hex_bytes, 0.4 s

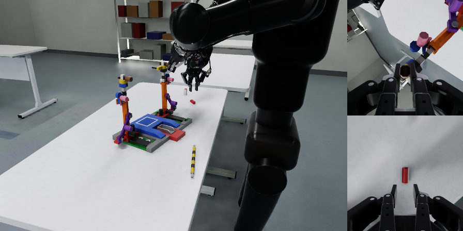R 102 389 1238, 0 100 0, 92 0 38, 31. L -12 219 1028, -30 54 79, -34 71 -62, 16. Camera 470, 0 40 92, 100 0 0

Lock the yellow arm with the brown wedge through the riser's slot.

800800800800800800A127E67FE81B802800807D8D
